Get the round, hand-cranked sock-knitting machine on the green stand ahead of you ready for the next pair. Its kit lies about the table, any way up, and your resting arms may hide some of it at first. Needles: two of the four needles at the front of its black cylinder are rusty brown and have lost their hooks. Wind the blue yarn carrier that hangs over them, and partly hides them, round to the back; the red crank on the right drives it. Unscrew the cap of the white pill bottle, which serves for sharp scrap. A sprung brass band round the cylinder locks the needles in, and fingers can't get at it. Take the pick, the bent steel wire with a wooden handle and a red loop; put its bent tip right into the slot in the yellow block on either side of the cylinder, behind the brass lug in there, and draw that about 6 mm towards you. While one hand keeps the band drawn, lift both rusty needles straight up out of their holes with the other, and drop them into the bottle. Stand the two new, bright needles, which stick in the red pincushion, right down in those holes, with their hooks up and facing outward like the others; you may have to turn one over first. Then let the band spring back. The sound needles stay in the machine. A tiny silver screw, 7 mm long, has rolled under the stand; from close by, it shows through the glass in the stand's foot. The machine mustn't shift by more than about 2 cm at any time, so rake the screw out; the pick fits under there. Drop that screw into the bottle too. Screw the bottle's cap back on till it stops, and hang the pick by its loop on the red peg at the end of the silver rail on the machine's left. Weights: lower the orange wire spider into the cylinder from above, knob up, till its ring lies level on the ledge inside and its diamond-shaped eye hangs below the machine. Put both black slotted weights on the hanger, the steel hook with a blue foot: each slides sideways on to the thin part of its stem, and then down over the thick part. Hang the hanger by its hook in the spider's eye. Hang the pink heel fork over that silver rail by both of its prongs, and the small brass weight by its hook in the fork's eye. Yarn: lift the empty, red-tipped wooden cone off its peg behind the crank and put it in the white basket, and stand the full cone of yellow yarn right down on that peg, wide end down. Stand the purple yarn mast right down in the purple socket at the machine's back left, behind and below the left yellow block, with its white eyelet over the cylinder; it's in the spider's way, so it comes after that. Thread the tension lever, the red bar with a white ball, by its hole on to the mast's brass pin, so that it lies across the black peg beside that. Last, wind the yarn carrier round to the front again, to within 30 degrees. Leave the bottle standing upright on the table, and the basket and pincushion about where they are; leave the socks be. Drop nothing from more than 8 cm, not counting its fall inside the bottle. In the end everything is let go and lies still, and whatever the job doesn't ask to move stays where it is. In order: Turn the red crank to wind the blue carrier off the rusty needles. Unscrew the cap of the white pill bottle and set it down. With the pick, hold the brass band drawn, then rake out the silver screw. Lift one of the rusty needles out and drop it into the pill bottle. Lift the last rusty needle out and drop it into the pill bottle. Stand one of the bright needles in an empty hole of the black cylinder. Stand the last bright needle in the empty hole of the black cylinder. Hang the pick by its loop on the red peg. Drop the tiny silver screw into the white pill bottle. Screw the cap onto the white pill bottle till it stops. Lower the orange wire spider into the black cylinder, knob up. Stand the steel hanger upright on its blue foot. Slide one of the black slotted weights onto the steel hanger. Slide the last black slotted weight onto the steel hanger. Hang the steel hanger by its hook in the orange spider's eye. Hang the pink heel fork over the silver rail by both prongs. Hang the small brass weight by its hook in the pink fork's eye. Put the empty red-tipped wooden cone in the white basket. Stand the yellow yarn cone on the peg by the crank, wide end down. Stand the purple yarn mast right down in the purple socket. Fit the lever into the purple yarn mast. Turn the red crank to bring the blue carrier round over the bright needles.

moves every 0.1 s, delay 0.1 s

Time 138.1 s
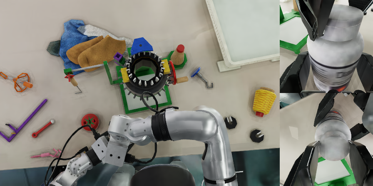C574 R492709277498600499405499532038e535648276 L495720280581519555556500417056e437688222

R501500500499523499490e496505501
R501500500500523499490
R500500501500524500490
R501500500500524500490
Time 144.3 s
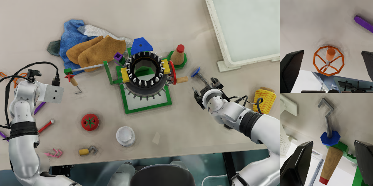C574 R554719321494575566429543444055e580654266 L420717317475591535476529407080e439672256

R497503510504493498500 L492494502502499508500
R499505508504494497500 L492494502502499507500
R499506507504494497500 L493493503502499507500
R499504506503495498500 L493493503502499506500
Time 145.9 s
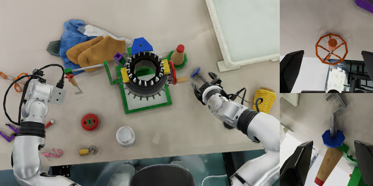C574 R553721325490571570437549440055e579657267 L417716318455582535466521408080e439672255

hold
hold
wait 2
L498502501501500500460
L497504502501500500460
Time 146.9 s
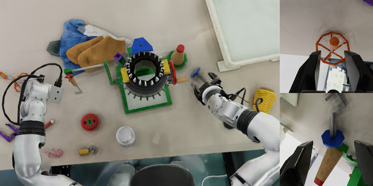C574 R553721325490571569437549440055e579657267 L414717319455581537467523408032e440673257

L496511503
L496510502
L497509502
L497509502
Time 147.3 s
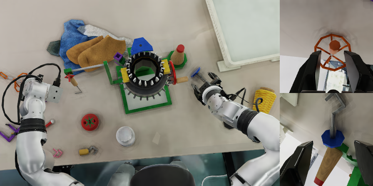C574 R553721325490571569437549440055e579657267 L413720321455581537467523408032e442674259

L497509502
L496510502
L497508501
L499505499
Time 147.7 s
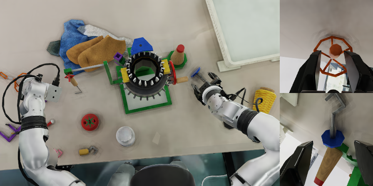C574 R553721325490571569437549440055e579657267 L411722322455581537467523408031e443675261

L500503499
L502503499
L500503499
L501503499
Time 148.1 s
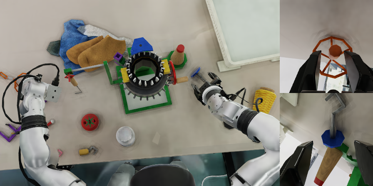C574 R553721325490571569437549440055e579657267 L411723321455581537467523408031e443675261

L500503499
L502502500
hold
hold
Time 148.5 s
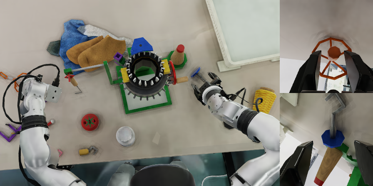C574 R553721325490571569437549440055e579657267 L411723321455582536466522408031e444675261

hold
L500501500500500500468
L500500499500500500468
L500500499500500500483
L500500500500500500485
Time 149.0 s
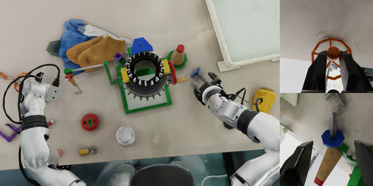C574 R553721325490571569437549440055e579657267 L412723321455581536466522409016e444675261

L499500500500500500485
L499500500500500500485
L501492500
L501483500
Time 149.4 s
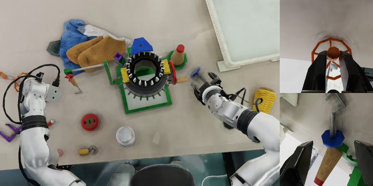C574 R553721325490571569437549440055e579657267 L411723321454582536466521408016e443675261

L502473501502499497490
L504468504505497495490
L507467505509495489490
L509466506512493486490
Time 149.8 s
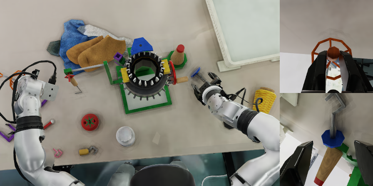C574 R553721325490571569437549440055e579657267 L412714321456582537469525408016e441671259

L510465507514491483490
L512465508515491483490
L514465508515491482490
L514465507514491482490
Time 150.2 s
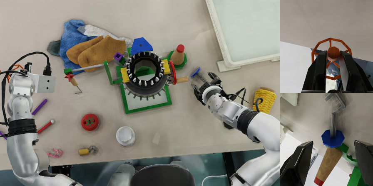C574 R553721325490571569437549440055e579657267 L414703323466582546486544411016e439668256

L516466505514491482490
L517464505514491482490
L521463503514492481490
L523464502513493481490
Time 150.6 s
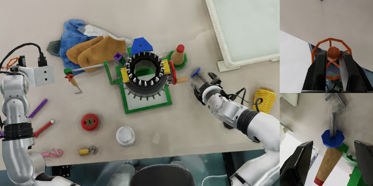C574 R553721325490571569437549440055e579657267 L420692324477580555505557418016e438666254

L527461500513494480490
L530461497511495479490
L536458494510497478490
L541456492508499477490
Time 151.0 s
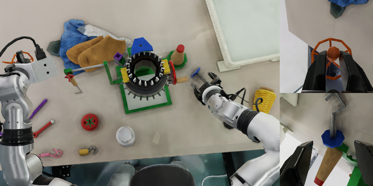C574 R553721325490571569437549440055e579657267 L430680324491576564525564428016e437664253

L546456488505502477490
L549458485502504478490
L553463483498506478490
L554466483496508479490
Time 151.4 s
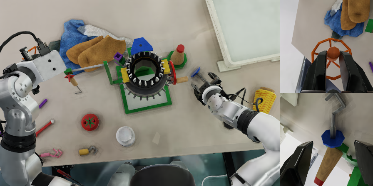C574 R553721325490571569437549440055e579657267 L447664320513572568538559429016e439659254

L547473485494507482490
L540480487492506485490e509478505
L535486489491505486490
L535489491490504486490
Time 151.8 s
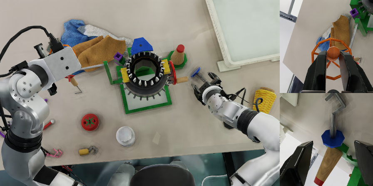C574 R553721325490571569437549440055e579657267 L463653316533570563542549423016e443652258

L536489492489504486490
L533489493490503487490
L532490494490502486490
L535489496490502485490
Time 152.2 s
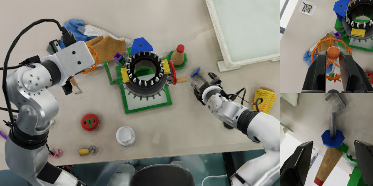C574 R553721325490571569437549440055e579657267 L475648314547570555546534418016e447646260

L530489497492501487490
L530489499492500486490
L533488500492500485490
L530488500494500486490e514489504
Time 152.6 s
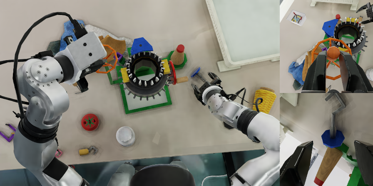C574 R553721325490571569437549440055e579657267 L487644314559565548549518415016e452643263

L531490501495500486490e513492504
L534494503494500485490
L535497504494500486490
L529508504494500493490
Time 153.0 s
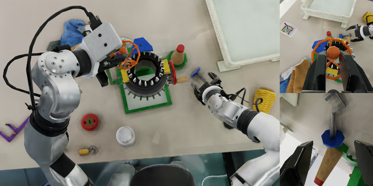C574 R553721325490571569437549440055e579657267 L499642316569557544550506414016e458642267

L523521506494499501490
L515518504496499503490
L510518502497500504490
L507519502497500504490
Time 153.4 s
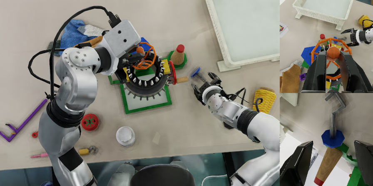C574 R553721325490571569437549440055e579657267 L504649318567561542552501414016e462644270

L508522501497501505490
L506513500499500504490e500500500
L505510500499501503490e499499499
L505511499
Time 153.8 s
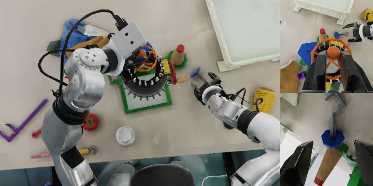C574 R553721325490571569437549440055e579657267 L506655318564566539551501414016e462646271

L505512500499501502490
L505509499
L505505499500501502490
L504506500
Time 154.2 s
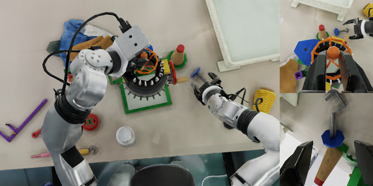C574 R553721325490571569437549440055e579657267 L506659319563568538551501414016e462647272

L504507500499500501490
L504507500499500501490
L504502499
L503499499e499496498
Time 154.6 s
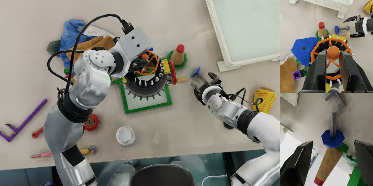C574 R553721325490571569437549440055e579657267 L507662319561570538552500415016e462648272

L503498499
L503499498
L502499499
L501498499
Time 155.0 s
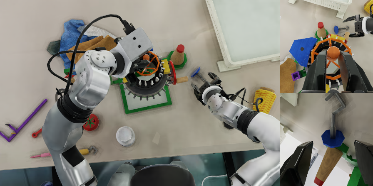C574 R553721325490571569437549440055e579657267 L507662319561570537551500414016e462647272

L501498500
L501498500
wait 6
L500503500
L499506501
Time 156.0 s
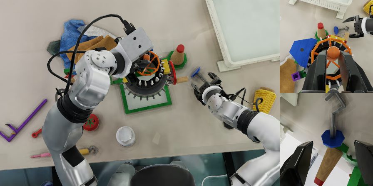C574 R553721325490571570437549440055e579657267 L507662319562569538551501414016e462648272

L499507501
L498507501
L499507501
L499507501
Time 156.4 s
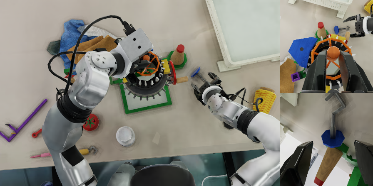C574 R553721325490571570437549440055e579657267 L507664319562569537551501414016e461649272

L499508500
L499509500
L499507499e495500498
L499507500e495499497
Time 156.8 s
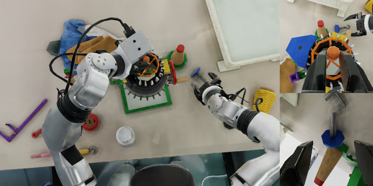C574 R553721325490571570437549440055e579657267 L507666319562569538551501414016e460651273

L500510499
L501510499
L499509500
L499508500
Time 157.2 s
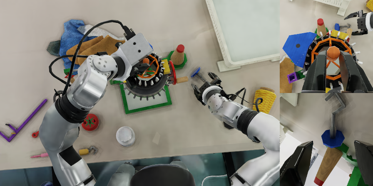C574 R553721325490571570437549440055e579657267 L507669319562569537551501414016e459652272

L499507501
L499507500
L499507501
L500506500e496499498
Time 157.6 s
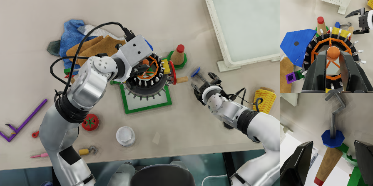C574 R553721325490571570437549440055e579657267 L507672319562570537551500414016e458653272

L500506501e496499498
L500509500
L500509500
L499509500
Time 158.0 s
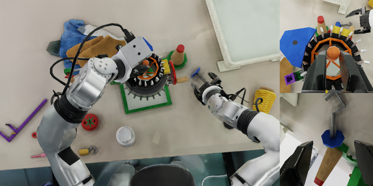C574 R553721325490571569437549440055e579657267 L507674319562569537551501414016e457654272

L499509500
L499508500
L500506500
L500506500
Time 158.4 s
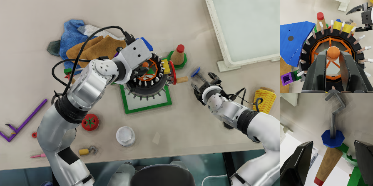C574 R553721325490571569437549440055e579657267 L507677320561570537551501414016e457656272

L500506500
L499506500
L500500500500500500490
hold
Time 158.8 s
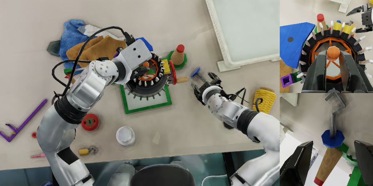C574 R553721325490571569437549440055e578657268 L507677320562568538551501414016e456656272

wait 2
R499504505499500500471 L500501500500500500514
R498508509499499500471 L500501500500500500512
R499510512500500500483 L500501500500500500509
R499507513
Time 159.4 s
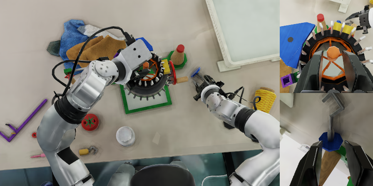C574 R552724327490572568438549439027e577659269 L507677320562568538551502414026e456656272

R499505512
R500504511
R500504509
R500503508e492500507
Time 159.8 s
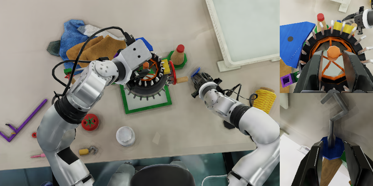C574 R552727330490572569438549439027e574661272 L507677320562569538551501414026e456656272

R500503508e491499507
R502505507
R504503506
R503500504
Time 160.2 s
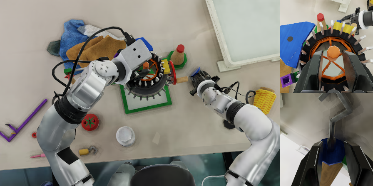C574 R551728332489571569438550439027e572662273 L507677320562568538551501414026e456656272

R503500501 Le498495498
R502500500 Le498495498
R502500501
R502500500
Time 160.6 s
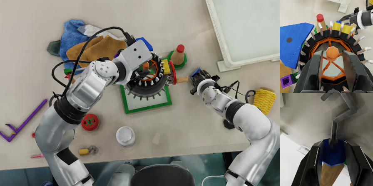C574 R551728332489571569438549439027e572662274 L508677319562568538550502414026e456656272

R502500501
hold
hold
hold
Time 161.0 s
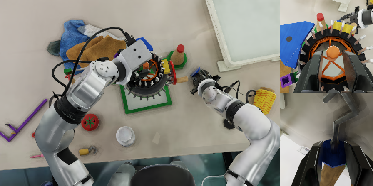C574 R551728333490571569437549440027e572662274 L507677320562569538551501414026e456656272

hold
hold
hold
R500500500500499500473
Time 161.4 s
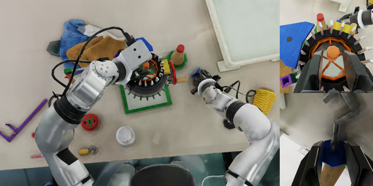C574 R551728333490571569437550440027e572662274 L507677320562569538551502414026e456655271

R500500500500499500473
R500500500500500500487
R500500500500500500491
R500500500500500500491
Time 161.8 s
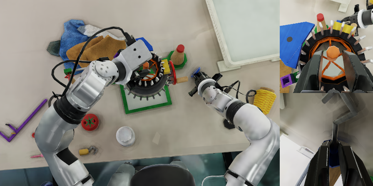C574 R551729333489571569437549440010e572662274 L507677320562568538551502414026e456655271

R500500500500500499491
hold
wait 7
R501488498501502502491 L492488495
R502477497502503503491 L484477491
